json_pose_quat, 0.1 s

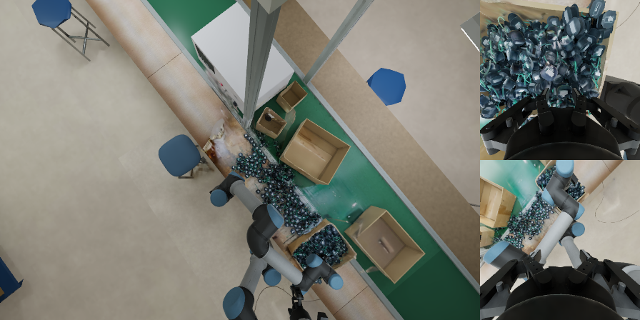R 93 -183 680, 0 0 -100, -66 -75 0, 85. L 301 -394 181, 0 0 -100, -100 -3 0, 50. Camera 222 382 1510, 3 4 -100, 82 -57 0
{"right": {"position": [0.093, -0.183, 0.680], "rotation": [0.002, 0.936, -0.351, -0.001], "gripper": 0.085}, "left": {"position": [0.301, -0.394, 0.181], "rotation": [0.003, 0.719, -0.695, 0.000], "gripper": 0.050}}

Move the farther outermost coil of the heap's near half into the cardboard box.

{"left": {"position": [0.301, -0.383, 0.238], "rotation": [0.003, 0.718, -0.697, 0.000]}}
